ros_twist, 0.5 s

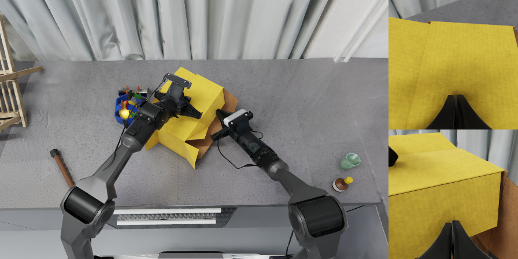R 472 -97 106, 81 55 -20, 56 -83 0, 0. L 493 10 154, 66 -38 -65, -51 -86 0, 0. Camera 6 -14 864, 47 0 -88, 0 -100 0

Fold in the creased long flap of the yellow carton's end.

right_twist: {linear: {x: 0.000, y: 0.008, z: -0.001}, angular: {x: 0.00, y: 0.00, z: 0.00}}
right_gripper: {position: 0.000}
left_twist: {linear: {x: 0.001, y: 0.001, z: 0.000}, angular: {x: 0.00, y: 0.00, z: 0.00}}
left_gripper: {position: 0.000}
